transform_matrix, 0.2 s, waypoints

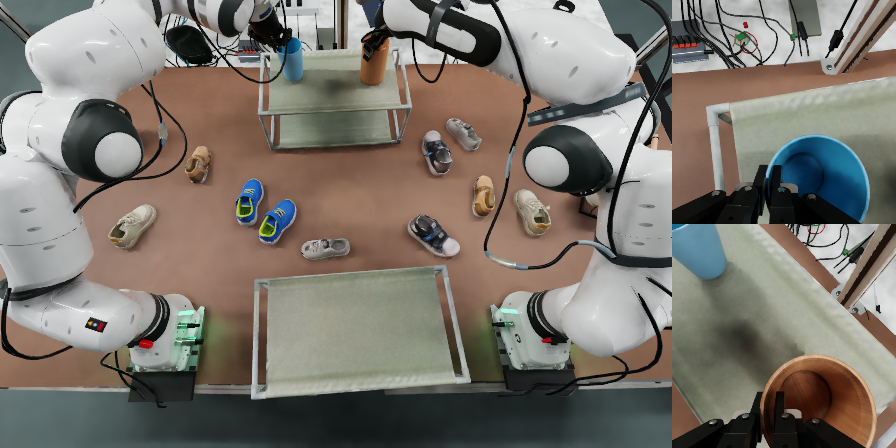R 717 -74 298, 21 31 -93, 79 -61 -2, 12. L 763 198 288, 36 -9 -93, -16 -99 3, 7. Camera -50 18 932, 35 1 -94, -1 -100 -1
right matrix: 0.570 0.795 0.208 0.717 0.733 -0.606 0.307 -0.074 0.370 -0.023 -0.929 0.298; gripper: 0.012
left matrix: 0.920 -0.161 0.356 0.763 -0.138 -0.987 -0.088 0.198 0.366 0.032 -0.930 0.288; gripper: 0.007

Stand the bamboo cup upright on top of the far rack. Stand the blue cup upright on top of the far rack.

right matrix: 0.558 0.803 0.211 0.719 0.741 -0.596 0.309 -0.071 0.374 -0.016 -0.927 0.296; gripper: 0.000
left matrix: 0.923 -0.120 0.367 0.767 -0.103 -0.993 -0.065 0.201 0.372 0.022 -0.928 0.281; gripper: 0.000
